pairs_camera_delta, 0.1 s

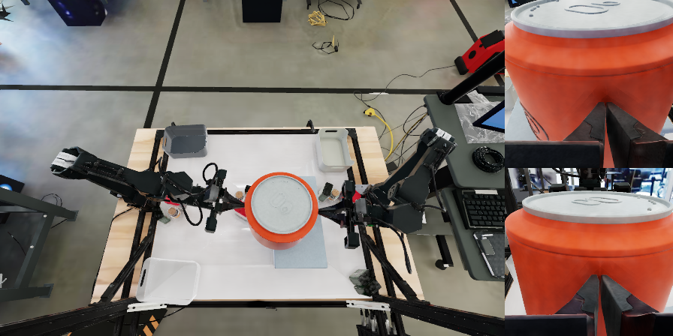R 194 125 617, -97 -2 24, 12 -90 42, 0. L -33 110 645, 96 21 17, -12 90 -41, 0. Camera 925, -1 -42 -91

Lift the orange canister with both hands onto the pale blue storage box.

R: position x=+24 y=-1 z=-1 rotation rx=-0.5 ry=+0.3 rz=+0.5 | L: position x=+26 y=-2 z=-12 rotation rx=-0.4 ry=+1.5 rz=-1.2
